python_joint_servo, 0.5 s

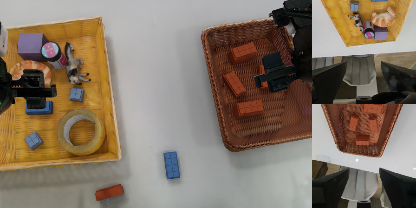R joints -9 89 60 -34 1 -10, 361 -300 283, 43 -8 -90, -3 99 -10, 51. L joints -14 100 70 -25 0 3, 437 161 301, 54 -11 -83, 25 97 3, 55. Camera 210 -22 802, 25 -6 -97, -24 -97 0
right.servo_j([-0.158, 1.547, 1.049, -0.601, 0.025, -0.178])
right.gripper.move(0.051)
left.servo_j([-0.253, 1.746, 1.229, -0.442, 0.004, 0.056])
left.gripper.move(0.055)

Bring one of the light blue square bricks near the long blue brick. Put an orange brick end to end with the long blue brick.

right.servo_j([-0.134, 1.884, 1.314, -0.738, 0.037, -0.225])
right.gripper.move(0.050)
left.servo_j([-0.275, 2.043, 1.444, -0.516, 0.013, 0.074])
left.gripper.move(0.054)
